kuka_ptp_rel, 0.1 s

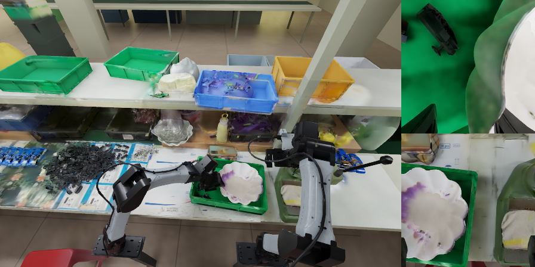R joints -13 78 99 -85 -7 -12, 276 -353 302, 46 2 -89, 2 -100 -1, 98. L joints -52 119 84 -22 18 -65, 270 -129 61, 7 -61 -79, 9 -79 61, 49. Camera -121 -59 880, 68 4 -74, 5 -100 0

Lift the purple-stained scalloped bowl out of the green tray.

L: PTP_REL {A1 -0.13, A2 -0.09, A3 -0.07, A4 0.08, A5 -0.39, A6 -0.18}
L: GRIP(48.0)
